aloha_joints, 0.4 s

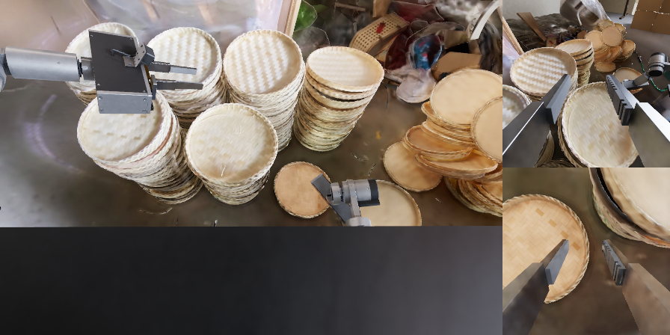R joints 99 -110 -81 -75 -38 67 58, 422 -294 133, 24 -29 -93, -83 -56 -4, 38. L joints -121 -59 128 -127 -61 59 7, 531 117 605, 33 -85 -42, -93 -36 0, 38. Torso joints 123. Base. Camera 145 0 961, 45 0 -89, 0 -100 0
[-2.115, -1.036, 2.227, -2.224, -1.059, 1.035, 0.125, 0.41, 1.725, -1.915, -1.413, -1.312, -0.667, 1.178, 1.005, 0.41, 0.123, 0.000, 0.000, 0.000]

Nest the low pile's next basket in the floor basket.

[-2.115, -1.036, 2.227, -2.224, -1.059, 1.035, 0.125, 0.41, 1.643, -1.868, -1.356, -1.675, -0.519, 1.389, 0.711, 0.42, 0.123, 0.000, 0.000, 0.001]
